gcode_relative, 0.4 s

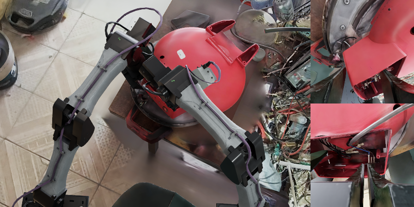R 329 -51 185, 40 -24 -88, -80 -57 -21, 6. L 396 29 150, 15 -20 -97, 57 -79 25, 60. Camera -120 -18 1306, 35 2 -94, 6 -100 0

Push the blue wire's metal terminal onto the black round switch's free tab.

T1 G91 G1 X-0.4 Y0.2 Z0.8 A-0.2 B-0.2 C-0.1 S4.6
T2 G91 G1 X-0.5 Y0.4 Z0.4 A-0.4 B0.2 C-0.1 S61.8
